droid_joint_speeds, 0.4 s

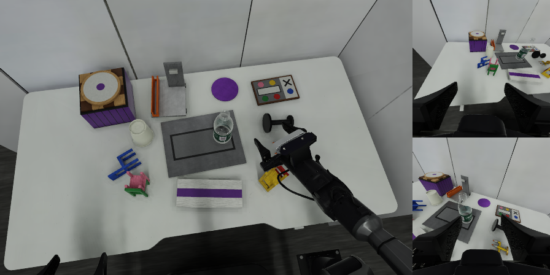R joints 15 75 -31 -18 -15 9, 353 -190 203, 85 32 -41, 39 -92 9, 81. L joints -4 0 -26 -2 63 0, 106 289 219, 84 -9 -54, -8 -100 4, 100. Camera 109 12 860, 36 -4 -93, -12 -99 0

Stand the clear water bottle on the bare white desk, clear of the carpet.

[0.03, 0.49, -0.05, -0.07, -0.50, 0.03, 0.20, 0.00, 0.00, 0.00, 0.00, 0.00, 0.00, 0.00]
